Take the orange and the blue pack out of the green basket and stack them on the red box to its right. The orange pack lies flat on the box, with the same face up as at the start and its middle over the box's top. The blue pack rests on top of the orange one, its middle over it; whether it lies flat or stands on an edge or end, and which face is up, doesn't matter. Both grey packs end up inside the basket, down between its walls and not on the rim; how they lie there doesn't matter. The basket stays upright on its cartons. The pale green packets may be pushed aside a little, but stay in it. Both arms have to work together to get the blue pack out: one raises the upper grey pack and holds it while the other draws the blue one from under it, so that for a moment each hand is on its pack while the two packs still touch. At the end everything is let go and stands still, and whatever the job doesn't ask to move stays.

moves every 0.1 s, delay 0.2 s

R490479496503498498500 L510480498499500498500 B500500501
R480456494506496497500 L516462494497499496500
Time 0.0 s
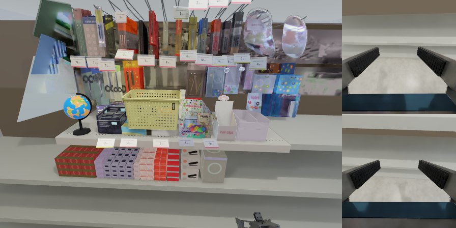C520 R595695399499569573600500502093e602644255 L394705385496568573600503502093e394646242 E500519

R477451493506495497500 L519457493497499496500
R478451493506496497500 L519457493497500496500
R477450493506496497500 L519456493496500495500
R477451492506495497500 L519456494496499495500
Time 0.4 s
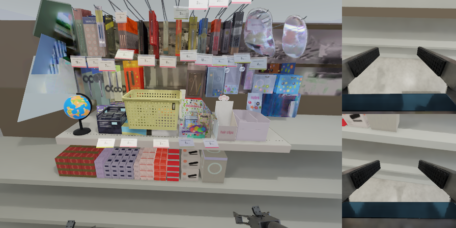C520 R587674396498562578599493508093e601645253 L403686384500570571600498502093e396646246 E500519

R477450493506495497500 L520456494497499496500
R477450493506495496500 L520456494497499496500
R477451493507495496500 L520456494497500495500
R477450493507496497500 L520455494497500495500
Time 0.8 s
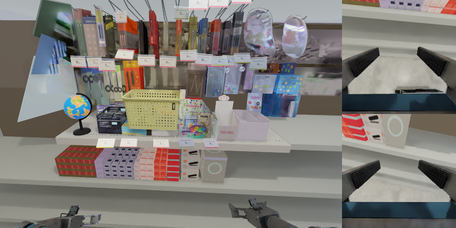C520 R577654391495556583598487515093e599643252 L413667382505573568600492502093e406642257 E500519

R477448493506496497500 L522453493497498494500
R477448493506495497500 L525455494495497494500
R487469497504497499500 L511474495498500497500
R487470497504497498500 L510474494499500497500
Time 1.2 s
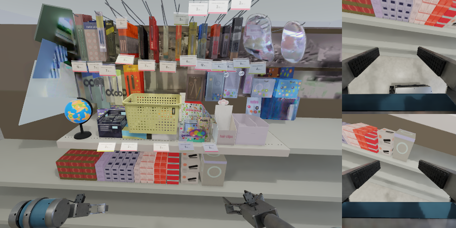C520 R567638389491548588596480521093e599643252 L424652381509576564599486503093e431636267 E500519

R480455493505496497500 L518462493495499496500
R486469496503497499500 L510474495499500497500
R487470497504497498500e498471487 L510474495501500497500e500472495
R480455494506496497500e495467489 L517461491498499496500e500463505
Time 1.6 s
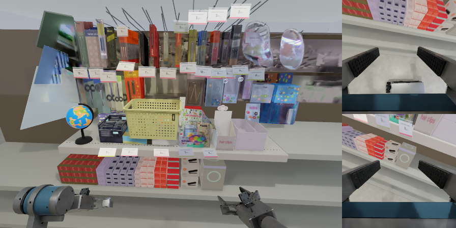C520 R560635384488543590594476524093e597645248 L429650379513577563598482501093e431635272 E500519

R476447493507496497500e496466493 L520454493497500496500e500460511
R487469496504498498500e501466487 L510474494500500497500e500469492
R487468496503497498500e501466487 L510474494500500496500e500469492
R479455493505495497500e497466493 L518462492498500495500e500463504
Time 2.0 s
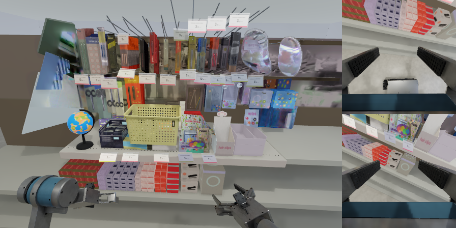C520 R551625383485536592591469526093e594642249 L435640380516578560598478502093e430629279 E500519

R476447493507495498500e497466495 L520454493499500495500e500460509
R476447493506495497500e496466497 L520454493498499495495e500460509
R476448493506495496500e491475506 L520454493498500495495e500464517
R476447493506495497500e450482490 L520454493498500496500e496469526
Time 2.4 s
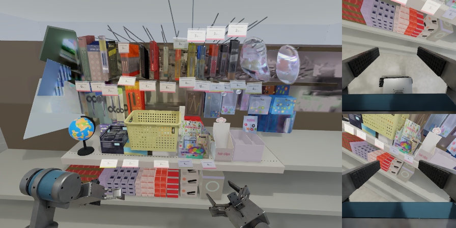C520 R541622380480531593587462532093e586647247 L442638376520579558596472505092e429631284 E500519

R476447492506495497500 L520454493497500496500
R475449493507496500500 L521454495497500496500
R488468495503499502500e416444458 L511475497498500498500e486479513
R488468494502499502500e475463482 L511474496498500498500e489476509
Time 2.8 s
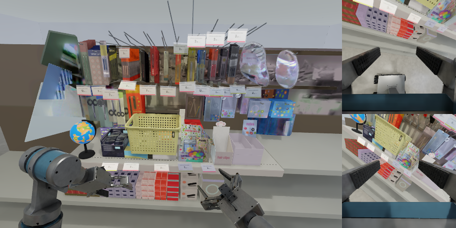C520 R535605375473523593580451535093e567641238 L457622373526579555594466506089e434621293 E500519

R479456495507497498500 L516462494497500496500
R487469495503497499500 L511473497498500497500
R488468494502497498500 L511474496497499497500e491473506
R479454495506496498500 L517461494496499496500e493462515
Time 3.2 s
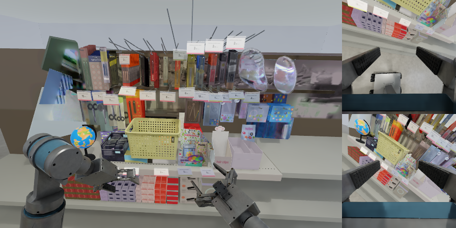C520 R531599373471518594579450534093e553633228 L465617373530579554592462504089e434617299 E500519

R487469495502497499500 L510475497
R487468494502497498500 L511474497498500498500
R479455493507496497500 L517461494497500497500e499461512
R487469495503497498500 L511473497498500497500e485473509
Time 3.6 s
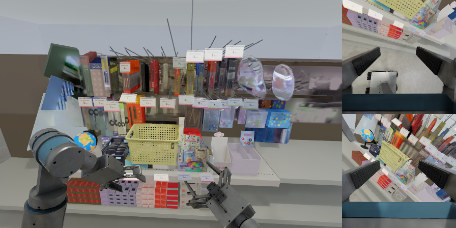C520 R521596370467515593575445536093e549632225 L467614370532580551591459507089e429614301 E500519

R487468495502497498500 L511473497498500498500
R480454493505496497500 L517461495496499497500
R477448491506495497500 L521453494497500495500e502455514
R487468495503497498500 L511474496498500497500e493475510
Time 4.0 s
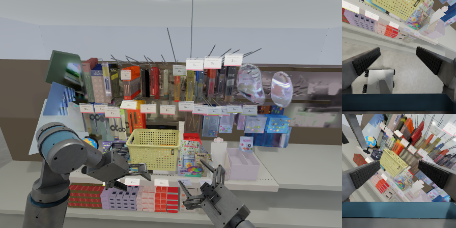C520 R517590367463511592572440536093e552632224 L476610369536580549589456507089e431611303 E500519

R497490499 L500495499
R500497501e500506504 L498502499e501501502
R500498501e500509505 L498502499e502502503
Re500509505 L497502499e502502503
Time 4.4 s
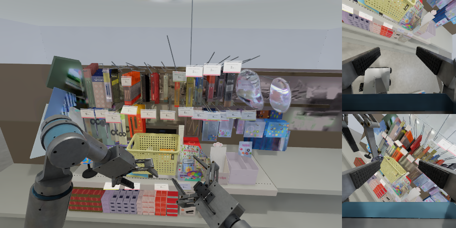C520 R511590362460508591569437536093e551636222 L480610366539579547588453507089e431612303 E500519

Re500509505 L498502500
Re500509505 Le502502504
Re498508503 Le503502504
Re497508503 Le503502504
Re498508503 Le502502504
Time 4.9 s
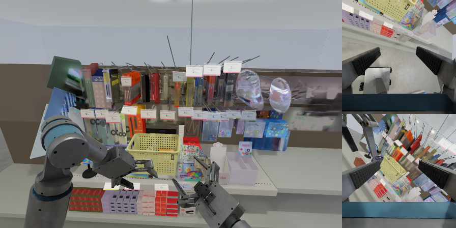C520 R512591363460508591569437536093e551636223 L480611366539579547588453508089e430612304 E500519

B505501499
B510503498
B514504497
B518505496
B519506495
B519506495
B519506495
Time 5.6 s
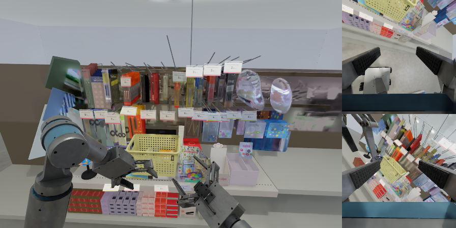C520 R509586367460508591569437535093e548632226 L477607371539579547588453507089e427608308 E500519

B519506495
B519506495
B519506495
B519506495
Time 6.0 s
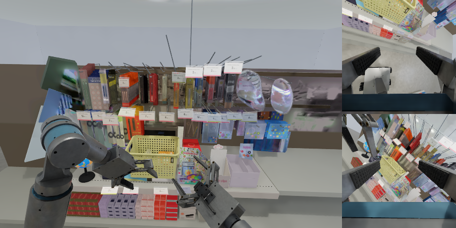C521 R512590367460508592569437535093e551635226 L480611370539579547588453507089e430611308 E500519

B519506495
B519506495
B519506495
B519506495
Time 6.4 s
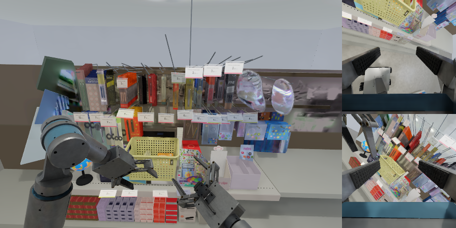C521 R510590366461508592569437535093e549635225 L479610370539579546588453507089e429611308 E500519

B519506495
B519506495
B519506495
B519506495
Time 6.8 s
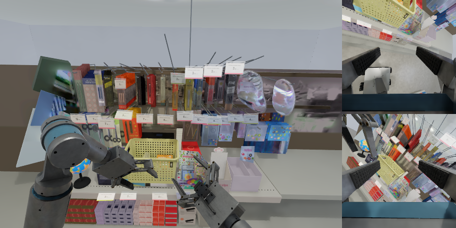C520 R508592366461508592570437535093e546638225 L476613370540579546588453506089e426614308 E500519

B519506495
B519506495
B519506495
B519506495
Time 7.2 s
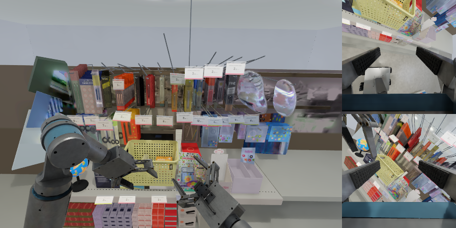C520 R509592367461508592569437535093e547638225 L477613370539579546588453506089e427614308 E500519

B519506495
B519506495
B520506495
B520506495
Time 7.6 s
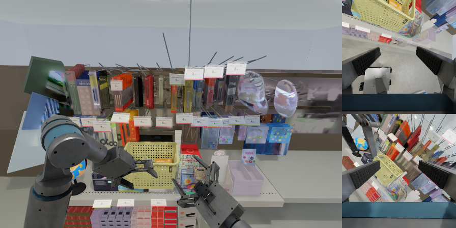C520 R510589368460508592569437535093e549634227 L479609371539579547588453507089e429610309 E500519

B520506495
B519506495
B519506495
B519506495
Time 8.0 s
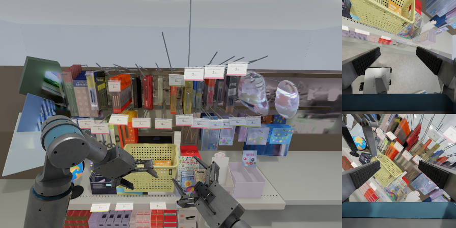C520 R513588363461508592569437535093e551634222 L481609366539579546588453507089e431609304 E500519

B519506495
B519506495
B519506495
B519506495
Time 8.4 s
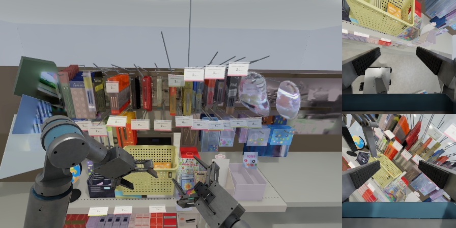C521 R515592365460508591569437536093e555638224 L483613368539579547588453507089e434614305 E500519

B519506495
B519506495
B519506495
B519506495
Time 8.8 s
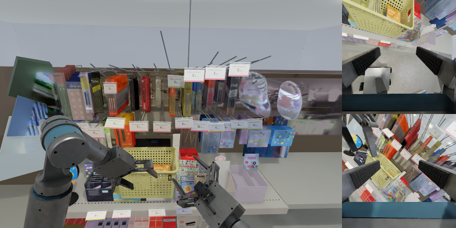C520 R510588367460508591569437536093e550634227 L478609371539579547588453508089e429610308 E500519

B519506495
B519506495
B519507495
B519507495
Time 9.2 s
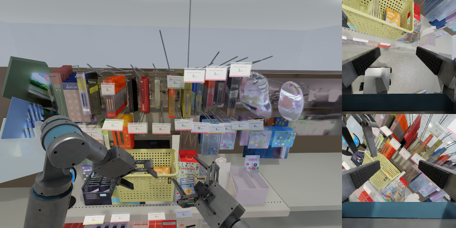C520 R512590364461508592569437535093e550635223 L480610367539579546588453507089e430611305 E500519

B519507495
B519506495
B519506495
B519506495
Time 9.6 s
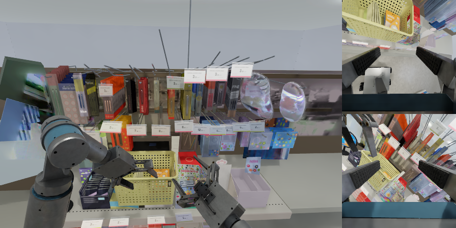C520 R512590366460508591569437536093e551636225 L480611369539579547588453507089e430612307 E500519

B519506495
B519506495
B519506495
B519506495
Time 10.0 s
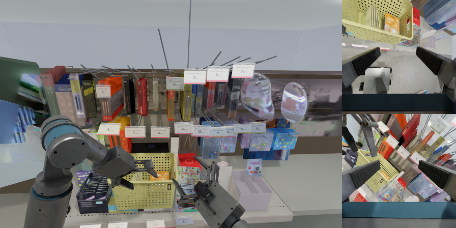C520 R512591369460508591569437536093e552637228 L480612372539579547588453508089e431612309 E500519

B519506495
B519506495
B519506495
B519506495
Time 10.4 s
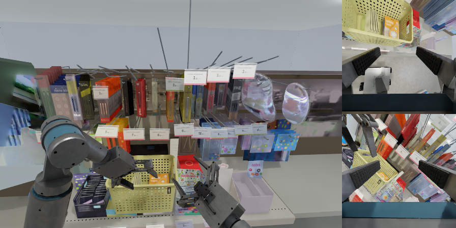C520 R511587364460508591569437536093e551632223 L480608367539579547588453507089e430608305 E500519

B519506495
B519506495
B519506495
B519506495
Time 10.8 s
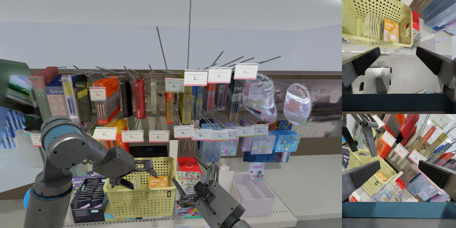C520 R510588367461508592570437534093e548634225 L479609371540579546588453506089e428610309 E500519

B519506495
B519507495
B519507495
B519507495
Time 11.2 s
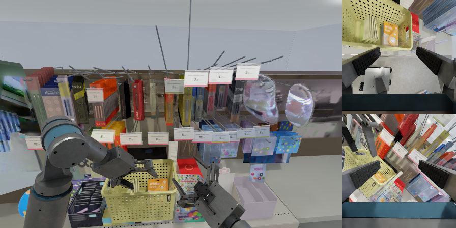C521 R511591366459508591569437536093e551637226 L479612369539579547588453508089e430612306 E500519

B519506495
B519506495
B519506495
B514505496
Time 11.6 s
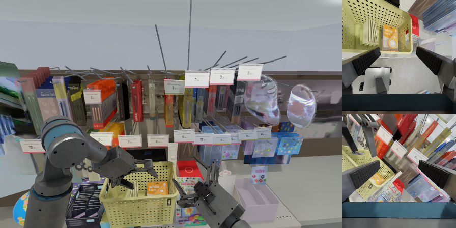C520 R512588366461508592569437535093e550634225 L481609369539579546588453506089e430610307 E500519

B509504497
B505502498
hold
hold
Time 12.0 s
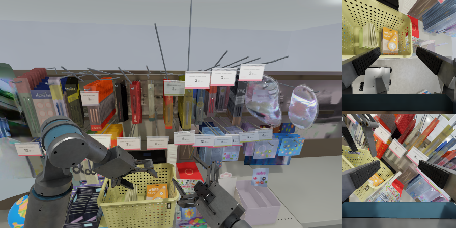C520 R508589363460508591569437535093e547635223 L476610367539579547588453507089e426611304 E500519

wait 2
R500506500500500500490 L502505502498501500500
R500511500500500500490 L503511503495502499500
R500512500500500500493e524514505 L503512504494503499500e481497507
R500512500e529516509 L503512504494503499500e475496510
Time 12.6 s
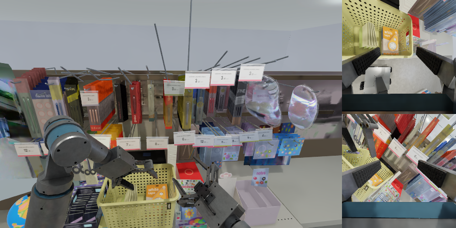C520 R508590364460507592569437535086e549636222 L476612367539581544588453508089e425611305 E500519

R500512501 L501511505495503500500
R500512501500500500490 L502511505495502500495
R500512500500500500490e519508503 L503511504495502499495e481495507
R500512500500500500493e522509504 L503512504495503499500e474494508
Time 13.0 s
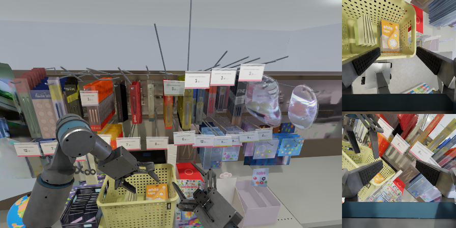C520 R511594365460507591569437535081e562639224 L481616370542584535588453508088e423608308 E500519

R500512500 L501512505495503500500
R500512500 L502511504495502499500
R500511500500499500489 L502512503496502499500e484496504
R500511500500499500489e514504501 L502513503496502500500e480495505
